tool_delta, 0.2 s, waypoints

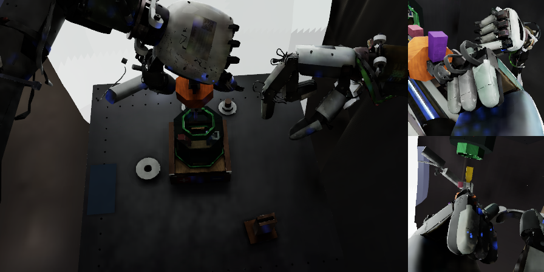R 120 468 299, -60 4 -80, 79 17 -59, 34, tips 40 100 67, 43 41 73, 23 74 2, 36 73 -13, 47 71 -29. L -14 427 342, 3 99 -13, 100 -3 0, 55, tips 33 -112 79, 31 -29 82, 25 -73 17, 41 -70 5, 56 -67 -8. Camera 690, 0 86 50, 100 0 0

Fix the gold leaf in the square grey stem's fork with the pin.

R499500500500500500506t500499500i500501500 L509504509501497498457t500499500
